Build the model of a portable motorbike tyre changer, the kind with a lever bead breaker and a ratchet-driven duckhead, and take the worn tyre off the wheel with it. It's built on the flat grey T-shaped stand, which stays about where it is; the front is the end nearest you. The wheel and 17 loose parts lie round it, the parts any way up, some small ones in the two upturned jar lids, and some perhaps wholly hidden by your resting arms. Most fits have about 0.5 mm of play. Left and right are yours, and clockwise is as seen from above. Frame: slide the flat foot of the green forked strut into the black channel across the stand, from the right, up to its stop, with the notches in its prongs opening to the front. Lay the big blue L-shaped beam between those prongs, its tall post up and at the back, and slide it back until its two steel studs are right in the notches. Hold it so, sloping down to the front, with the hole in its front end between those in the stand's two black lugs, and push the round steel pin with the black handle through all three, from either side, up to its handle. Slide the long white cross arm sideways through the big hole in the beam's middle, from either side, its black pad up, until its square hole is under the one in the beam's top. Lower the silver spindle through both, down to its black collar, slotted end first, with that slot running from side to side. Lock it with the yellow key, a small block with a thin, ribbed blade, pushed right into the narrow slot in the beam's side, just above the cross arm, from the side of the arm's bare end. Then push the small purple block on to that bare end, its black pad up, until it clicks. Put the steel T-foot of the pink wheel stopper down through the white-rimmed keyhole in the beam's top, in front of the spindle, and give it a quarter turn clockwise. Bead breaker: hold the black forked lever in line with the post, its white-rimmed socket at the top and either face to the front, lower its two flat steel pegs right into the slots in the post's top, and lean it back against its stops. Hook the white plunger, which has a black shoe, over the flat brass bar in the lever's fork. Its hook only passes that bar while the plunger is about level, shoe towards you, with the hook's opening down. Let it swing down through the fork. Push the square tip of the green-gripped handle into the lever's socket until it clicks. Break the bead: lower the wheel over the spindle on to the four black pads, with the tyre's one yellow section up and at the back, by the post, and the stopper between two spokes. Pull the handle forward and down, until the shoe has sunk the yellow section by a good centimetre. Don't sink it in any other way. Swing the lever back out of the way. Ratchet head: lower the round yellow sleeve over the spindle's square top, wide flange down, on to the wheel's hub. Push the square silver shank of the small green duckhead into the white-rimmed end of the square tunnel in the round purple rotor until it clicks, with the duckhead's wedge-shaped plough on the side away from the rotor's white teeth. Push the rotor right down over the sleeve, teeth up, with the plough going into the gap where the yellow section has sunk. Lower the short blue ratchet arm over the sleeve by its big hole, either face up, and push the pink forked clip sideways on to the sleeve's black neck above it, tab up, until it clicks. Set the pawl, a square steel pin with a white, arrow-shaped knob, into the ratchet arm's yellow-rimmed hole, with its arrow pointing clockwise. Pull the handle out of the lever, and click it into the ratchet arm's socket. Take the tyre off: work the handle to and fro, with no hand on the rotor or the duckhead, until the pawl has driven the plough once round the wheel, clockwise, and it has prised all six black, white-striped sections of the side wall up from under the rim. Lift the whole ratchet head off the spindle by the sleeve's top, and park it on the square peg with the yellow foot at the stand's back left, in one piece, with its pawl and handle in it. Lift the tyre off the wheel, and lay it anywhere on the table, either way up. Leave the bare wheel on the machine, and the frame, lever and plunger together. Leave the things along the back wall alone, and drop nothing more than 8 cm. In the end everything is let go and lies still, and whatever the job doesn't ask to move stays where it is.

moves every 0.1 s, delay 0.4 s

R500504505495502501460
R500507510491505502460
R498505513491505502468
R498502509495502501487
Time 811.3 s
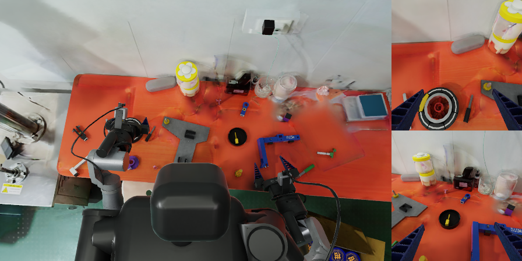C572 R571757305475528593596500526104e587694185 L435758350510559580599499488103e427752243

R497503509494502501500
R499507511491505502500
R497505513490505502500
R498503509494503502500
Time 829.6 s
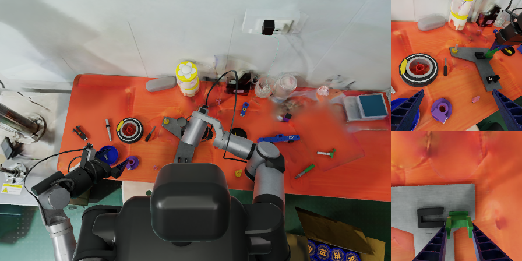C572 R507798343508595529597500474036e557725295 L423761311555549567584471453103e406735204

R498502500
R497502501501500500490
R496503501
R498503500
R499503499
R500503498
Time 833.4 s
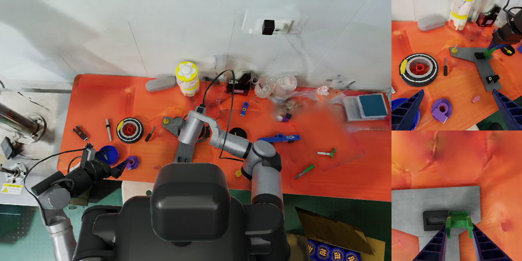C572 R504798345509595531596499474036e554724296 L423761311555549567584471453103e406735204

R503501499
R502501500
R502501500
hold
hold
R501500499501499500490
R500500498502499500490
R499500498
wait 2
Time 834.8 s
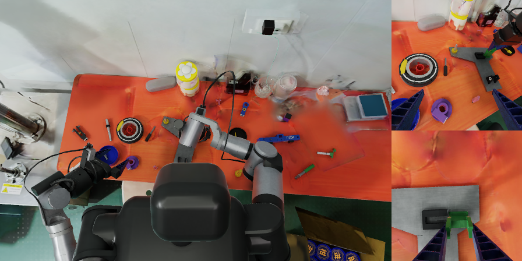C572 R504798344509594533597500474036e556725295 L423761311555549567583471453103e406735204

R497500500
R497500501
R500500500
hold
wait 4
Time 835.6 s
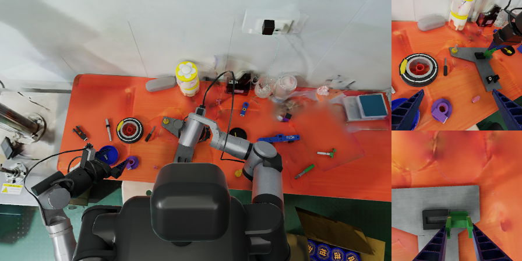C572 R504798344509594533597500474036e555725296 L423761311555549567583471453103e406735204

hold
hold
hold
hold
hold
hold
R500499500
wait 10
R499499500
R498499501
R497500501
R497500501
R497499501
R496499501
R495500501
R494500502e498495504
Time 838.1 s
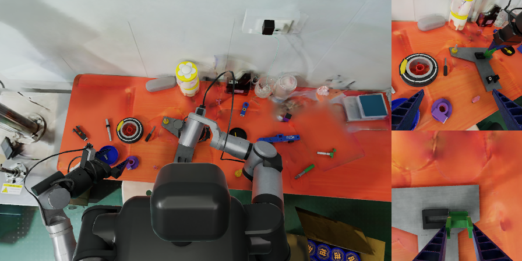C572 R504798344509594532597499474036e555725296 L423761311555549567583471453103e406735204

R494499502e498494505
R495499502
R494499502
R493499502
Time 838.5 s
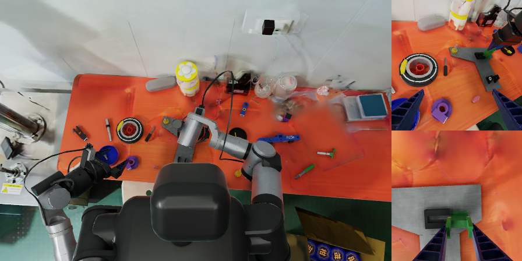C572 R503798344509594532597500474036e554724296 L423761311555549567583471453103e406735204

R493499502
R493499502
R492499502
R492499502
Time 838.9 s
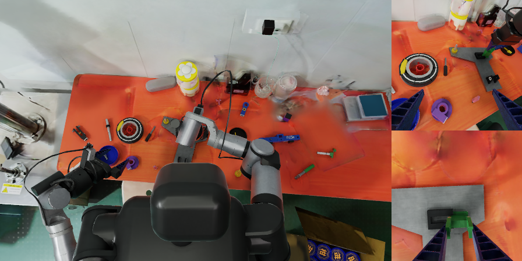C572 R502798345509594532597499474036e553723297 L423761311555549567583471453103e406735204

R493499502e497494504
R493499502e498494504
R493499502
R493499502
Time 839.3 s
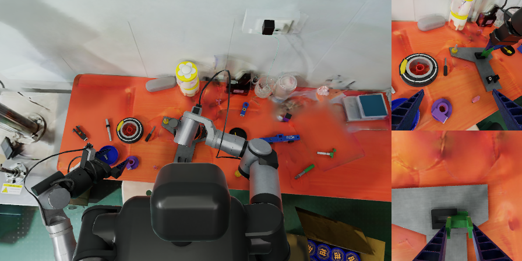C572 R500798345509594532597499474036e551723298 L423761311555549567583471453103e406735204

R493499502
R493499502
R492499502
R491499502
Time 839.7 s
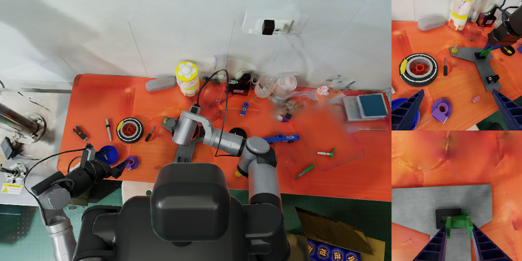C572 R498798346509594532597499474036e549721299 L423761311555549567583471453103e406735204

R500500500500500500490
R500500500
hold
hold
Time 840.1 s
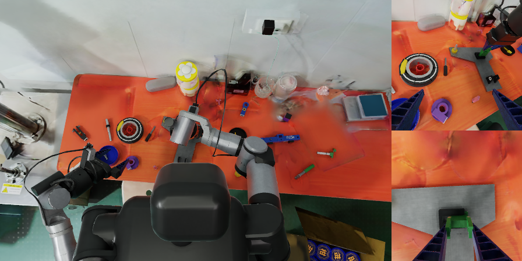C572 R497798346510594532596499474036e547721299 L423761311555549567583471453103e406735204

hold
R497500501
R495500501
R494500501500499501490
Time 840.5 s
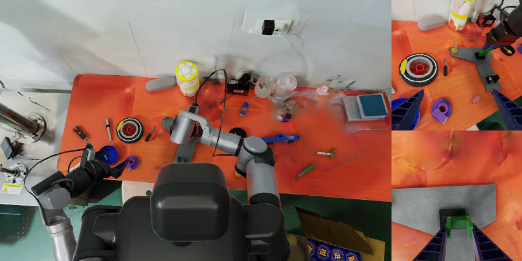C572 R497798346510594532596499474036e547721299 L423761311555549567583471453103e406735204

R500500500500500500490
R500500500
hold
hold
R497500500500499501490
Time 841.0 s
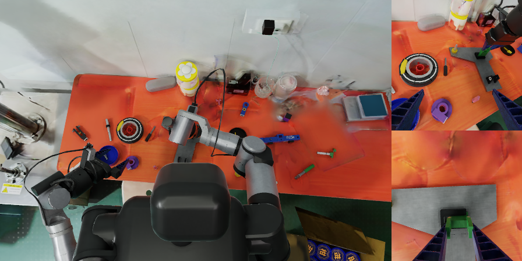C572 R496798346510594532596498474036e546721299 L423761311555549567583471453103e406735204

R495500501
R494500501501499502490
R494500501
R496500501
R496500501
R496500501
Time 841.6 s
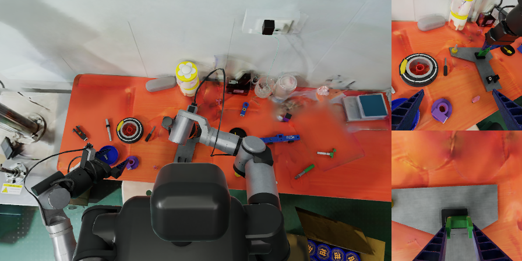C572 R495798347509594532597499474036e546721299 L423761311555549567583471453103e406735204

R496500501e498493504
R496499500e499494504
R497499501
R497500500
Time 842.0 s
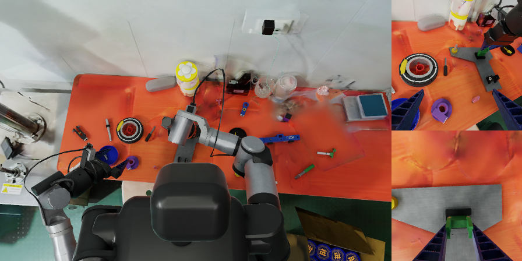C572 R494798347509594533597500474036e545721299 L423761311555549567583471453103e406735204

R497500500
R497500500
R497500500
R497500500
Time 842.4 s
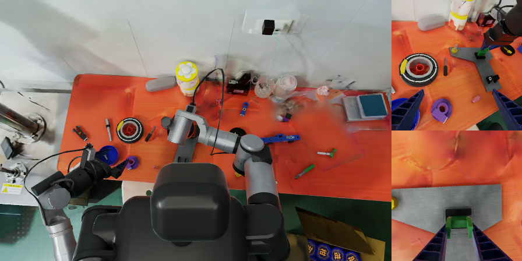C572 R494798347509594532597499474036e545719300 L423761311555549567583471453103e406735204

R497500500
R497500500500499501514
R497500500500499501513
R497500500500500501511
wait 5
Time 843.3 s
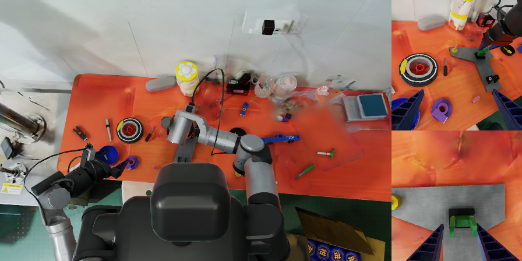C572 R493798347508594533597501475047e545719300 L423761311555549567583471453103e406735204

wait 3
R499485495
R498470490
R511462490503496501500
R525462490505492501500
R538466489506490501500e556481500
R541467488506489501500e560476496
R546468489507489500500
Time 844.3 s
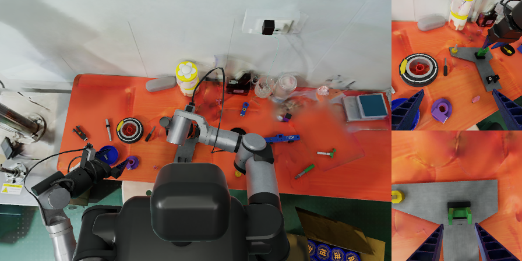C572 R493790344508594533597500475047e549717301 L423761311555549567583471453103e406735204

R544468488507489501500
R545469487506489502500
R544468487506489502500
R544468488506490501500
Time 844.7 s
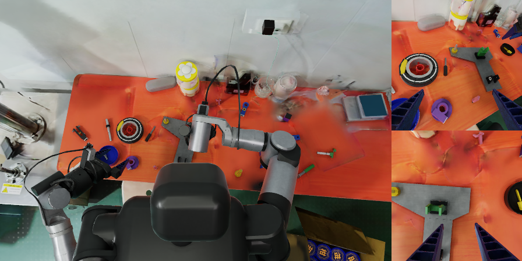C572 R510776341502591541599503488047e570709300 L423761311555549567583471453103e406735204

R545468488507489501500
R527481493504494500500
R508495496
R498500498
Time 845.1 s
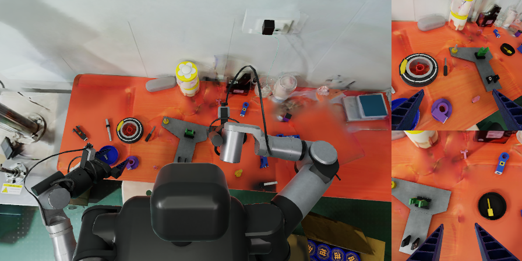C572 R526764337494588548600505502047e592700291 L423761311555549567583471453103e406735204

hold
hold
hold
R501503501500500501500e502501497
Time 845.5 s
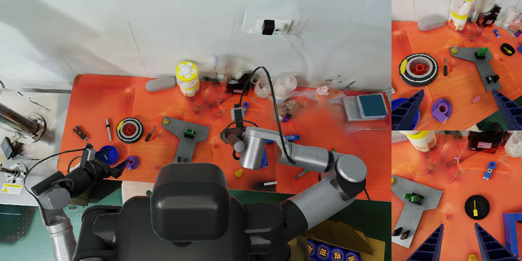C572 R538756334490585552599505511047e605689279 L423761311555549567583471453103e406735204

R505511503500501503500e505504491
R513523506499502504500e508509484
R522533506498503504500e510512478
R531541505499504504500e512512472
R541547502499504502500e512511468
R550552494499503500500e512508465
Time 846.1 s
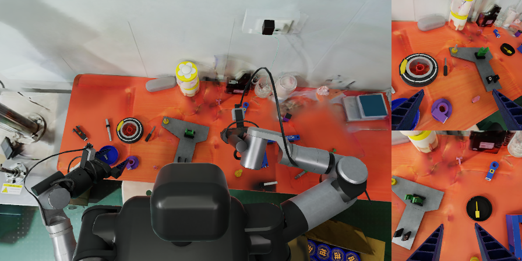C572 R538759335487584552599508512047e606691276 L423761311555549567583471453103e406735204

R556551487500502498500e511504464
R558549479500500496500e509501465
R555543474499499496500e507498469
R548535472499499496500e505496474
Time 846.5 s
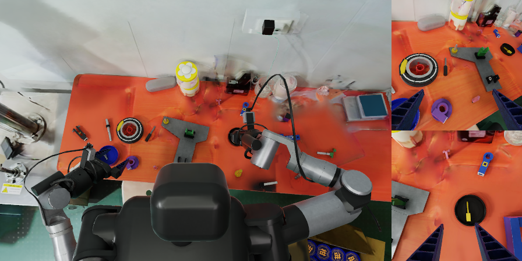C572 R550775337484584552599513509047e611695265 L423761311555549567583471453103e406735204

R539526476499499495500e503496481
R524516483499499497500e502497489
R510506493e501498495
R504501498
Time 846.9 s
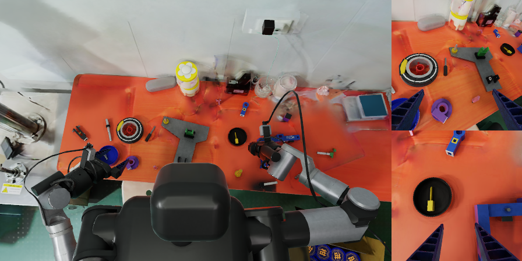C572 R571793330487584553599509510047e614696253 L423761311555549567583471453103e406735204

hold
hold
hold
hold
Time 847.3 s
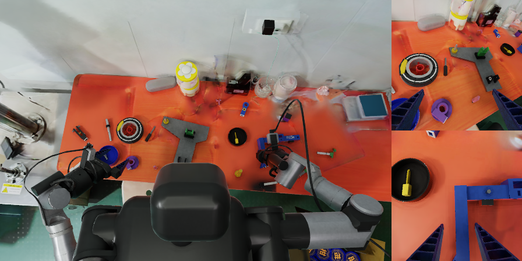C572 R579799324489585552599506511047e615695248 L423761311555549567583471453103e406735204

R501504501499500500494
R501508503499500500494
R500509505
R500508504
R500507504
R499507503
R499506503
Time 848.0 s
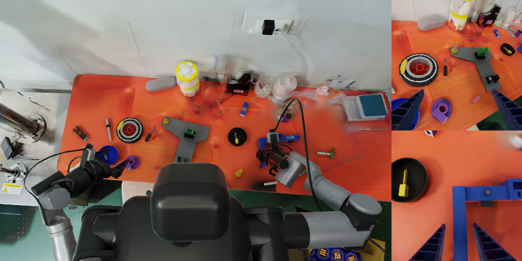C572 R580801325489585552599506511042e615696249 L423761311555549567583471453103e406735204

R500506503
R500505503
R499503501
R498503501
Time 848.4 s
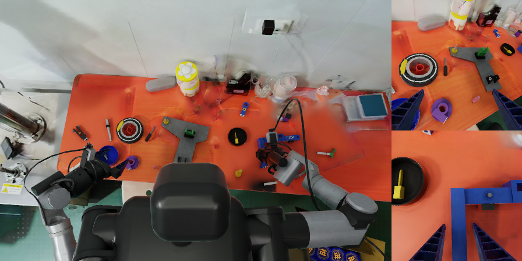C572 R580803327489585552599506511042e614699250 L423761311555549567583471453103e406735204

R498504502
R499505503
R499505503
R499505502
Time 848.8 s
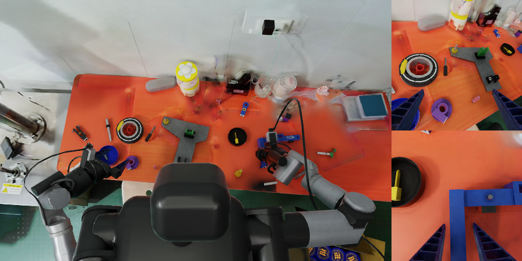C572 R580805328489585552599506511042e613701250 L423761311555549567583471453103e406735204

R499505502
R499505502
R498505503
R498504502
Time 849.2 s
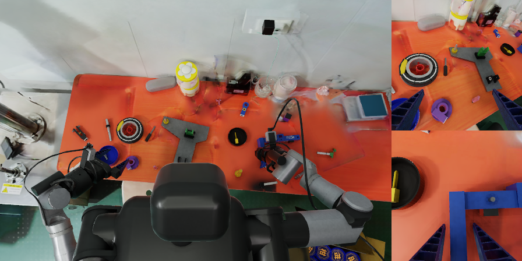C572 R580807329489585552599506511042e613702251 L423761311555549567583471453103e406735204

R499502501
hold
hold
hold
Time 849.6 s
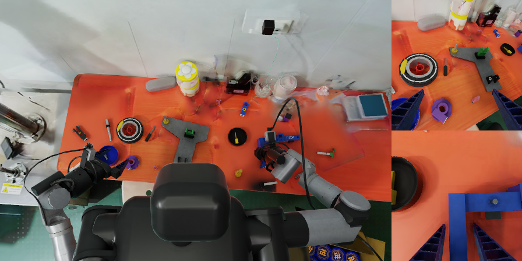C572 R580808329489585552599506511042e612704251 L423761311555549567583471453103e406735204

R499500500500500500460
R499500500500500500460
R499500500500500500473
R499500500500500500481
R500500500500500500481
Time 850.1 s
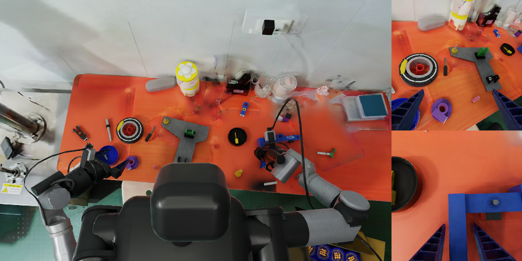C572 R580809330489585552599506511035e612704251 L423761311555549567583471453103e406735204

R500500500500500500481
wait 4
R498485500
R496469501499501501490
R482460507497505506490
R466459512494508510490
R457459515493509511490
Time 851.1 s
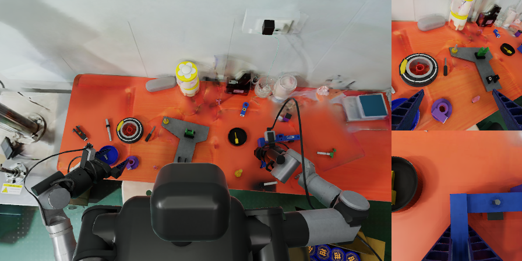C572 R579808329489585551599506511020e612703252 L423761311555549567583471453103e406735204

R459460516493510511490
R458461515493510512490
R458460515493510512490
R458460516493510512490
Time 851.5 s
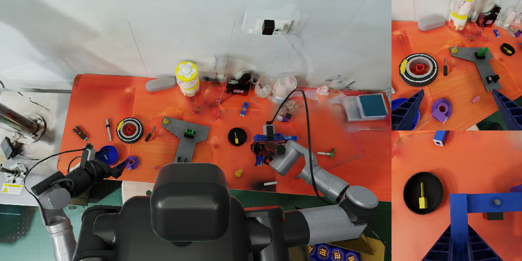C572 R570794330485588545599517500020e613697256 L423761311555549567583471453103e406735204

R458460515493510512490
R459461515493510512490
R459461515493510512490
R460461515493510512490
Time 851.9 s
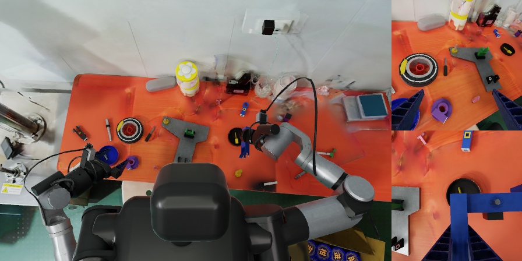C572 R552779334476590536593532481020e611697264 L423761311555549567583471453103e406735204

R459460514493511512490
R477476510496506507490
R494491505
R502499502
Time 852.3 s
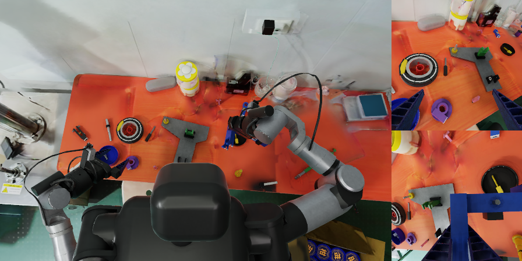C572 R535764338465589529582544462020e606699274 L423761311555549567583471453103e406735204

hold
hold
hold
hold
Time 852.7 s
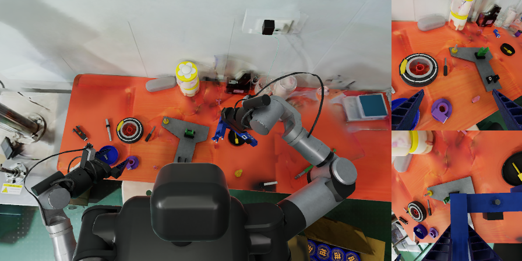C572 R527757341460588527575548454020e602700280 L423761311555549567583471453103e406735204

R493502501498503504490e499505500
R474510501492509514490e494518500
R453520502484517526490e487535499
R442526505477525534490e480548496
R442529511472531538490e475553491
R450531515470533537490e471552486
R464534516470532531490e471546483
